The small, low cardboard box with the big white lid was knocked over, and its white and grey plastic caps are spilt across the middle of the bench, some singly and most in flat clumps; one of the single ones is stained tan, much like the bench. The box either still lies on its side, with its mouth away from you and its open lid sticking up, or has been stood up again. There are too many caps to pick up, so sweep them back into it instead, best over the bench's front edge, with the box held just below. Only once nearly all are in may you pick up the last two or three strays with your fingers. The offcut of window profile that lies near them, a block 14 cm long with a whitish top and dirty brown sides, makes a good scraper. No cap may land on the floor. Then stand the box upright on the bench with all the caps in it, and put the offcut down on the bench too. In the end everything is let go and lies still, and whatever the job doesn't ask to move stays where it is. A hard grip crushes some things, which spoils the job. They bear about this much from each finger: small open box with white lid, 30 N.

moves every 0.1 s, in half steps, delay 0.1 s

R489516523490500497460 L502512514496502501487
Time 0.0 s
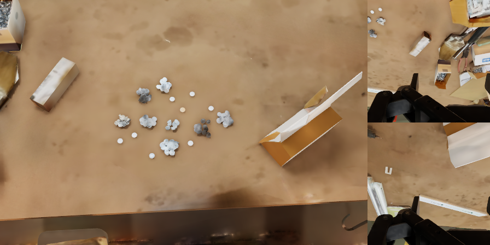C567 R590613320493586550401502484088e596574169 L410616296492587549401499487087e445573149

R479532545481500495460 L504524527490506500487
R473536557477500492460 L505528533488506502491
R469544574469500491469 L508536552485510504500
R465548588465500491478 L511538564481512503500
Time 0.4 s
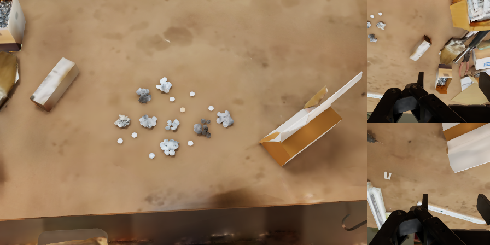C567 R589617322495590544402503483062e595569174 L410620297493589545401498488074e444570152

R464548590463500492487 L510538570481514505500
R464556592457498491500 L510544578477516505500
R465562588453498491500 L509550586475516506500
R471554574459498492500 L508542578477514505500
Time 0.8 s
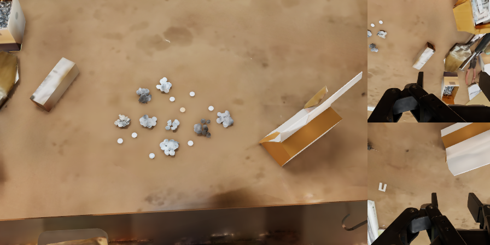C567 R584626333499596527402505480045e594555195 L412628306495593536400497495075e440559166

R471556570456498493500 L508546582477514507500
R474560567455496493500 L507548586477516507500
R478548555460496494500 L505540576479514507500
R479554556458494494500 L504544580479516507500
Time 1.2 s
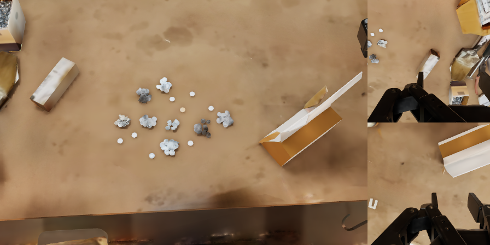C567 R581635339502600510403504478045e592548214 L414635314496596526400495500075e437552180

R480558554456492493500 L506548584477516507500
R483550546462492494500 L505542574479514507500
R485556546460490496500 L505546576477516507500
R487560545458488496500 L506550578473516506500
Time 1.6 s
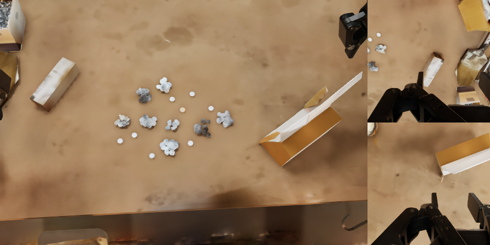C567 R579644343504600491403502475045e589546234 L415642323495598517400494506075e435547197

R488550539462490496500 L504542565477514505500
R488556539460488498500 L505546572475516506500
R488560537458488498500 L507548574473516506500
R489550533462490498500 L507540564475514506500
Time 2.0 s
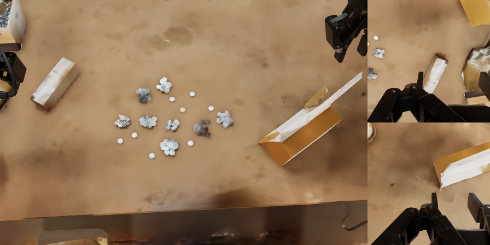C567 R579652346507596473404499471045e587549251 L416650332495600507401494513075e434547214

R489556533460488500500 L508544570473516506500
R489560531458488500500 L507548574473516506500
R492550529464488501500 L504540565475516506500
R492556529462488500500 L505546572475516506500
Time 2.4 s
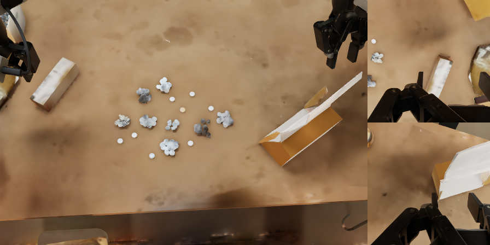C567 R578663348510588454406493466045e585557269 L418658341493600495402494520075e434550233

R494560527460488500500 L505550576473516506500
R494550525464488501500 L504542567477514505500
R496556526462488500500 L505546574475516506500
R498560524458486500500 L505550576473518506500
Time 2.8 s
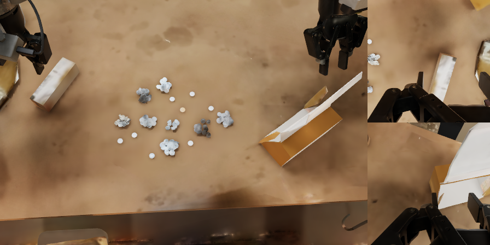C567 R578671349512578439408486464045e583567284 L419666350491598485404495526075e434557248

R500550524464488499500 L504542567475516506500
R502556527464488499500 L505546572475516506500
R502554527464488499500 L505544572475516504500
R502550525466486499500 L504540567477514505500
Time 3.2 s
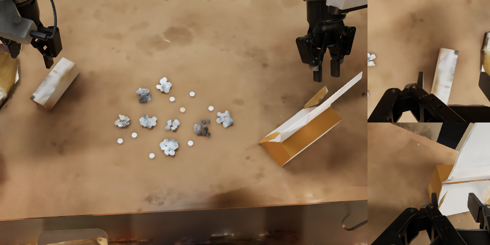C567 R578680349515566426409479463045e581580295 L420673358488596474405497532075e434566262

R500536524476490498500 L502528555483512504500
R500532524480490499500 L501524549485510504500
R501522522482492499500 L500518540487510504500
R503516521482492499500 L501512536487510504500
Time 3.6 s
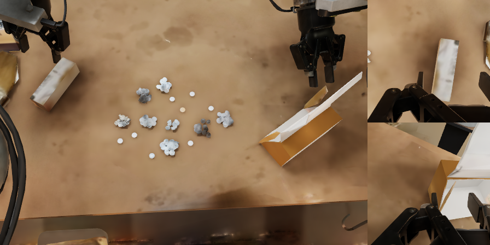C567 R578686350518557419411475463045e580592303 L421679364486594468407499536075e435576272

R503516519484492500500 L501510533487510504500
R501516518486492500500 L500510528490510502500
R502516516488492500500 L500508526490508502500
R502514516490494499500 L498508524491508503500
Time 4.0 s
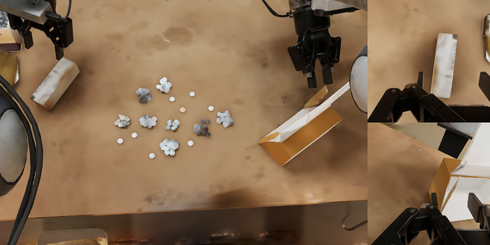C567 R578688350519551416411472463045e579599306 L421681368485592465407500538075e435582277

R502512514490494499500 L499508522491508503500
R502510514490494499500 L501506520491508503500
R502506514492494499500 L500502516493508503500
R502502512496494499500 L500498512495506503500
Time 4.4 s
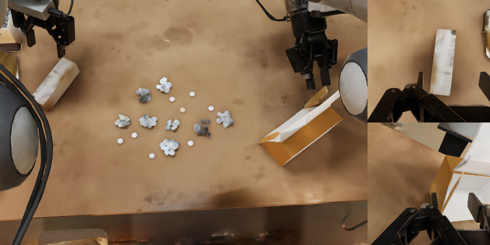C567 R578691351520547414412471463045e578606308 L421683370484591463408500539075e436587280

R500498512 L499496508496506501500
R500494510 L497492504496506501500
R500492510 L498492502496506501500
R503494509 L498492500496504501500
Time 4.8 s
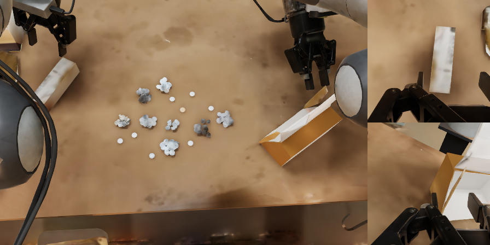C567 R578691351521547414412470463045e578608309 L421683371484591462408500540075e436590282

R501496506 L500494500
R501500504
hold
hold
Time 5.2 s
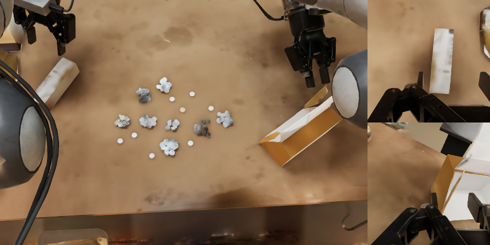C567 R578691352522546414413470461045e577609309 L421682371483590461409500541075e436591282

hold
hold
hold
hold
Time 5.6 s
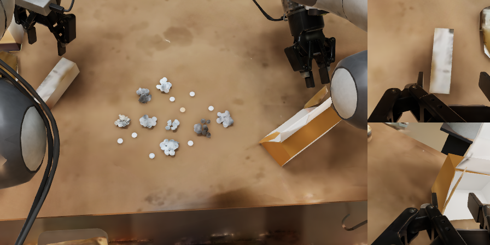C567 R578691352522546414413470461045e577610309 L421683371483590461409500541075e436591282

R504510488494500497500 L499520496500504500500
R505520479489500494500 L500542490500506500500
R510534463485500492500 L498570486502510500500
R513542451485500490500 L499592482502512500500
R510536459489500492500 L500578484502510500500
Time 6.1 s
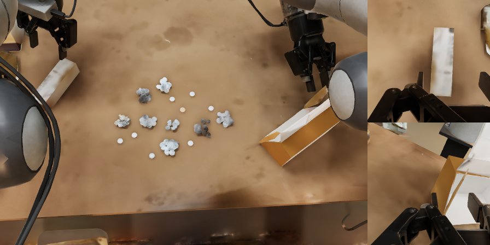C567 R579693349523542412412470463045e577612309 L421687370481590461410501544075e436592283

R511526453491500493500 L500572484502506500500
R511518455495500493500 L498562488504504499500
R513514455497502493500 L498556490504504499500
R510510463501502494500 L498540490
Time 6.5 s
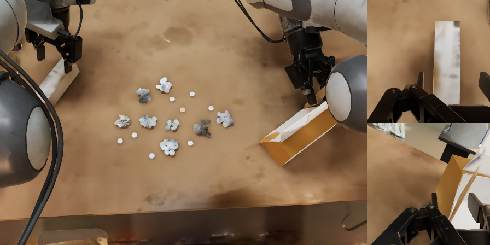C567 R580698344524535410412469464045e577614310 L421698369480590460412501547075e436594283

R509506465503502494500 L495536491
R509502467505502493500 L495532493
R509500469505502493500 L495530493
R509500469505502493500 L495530493
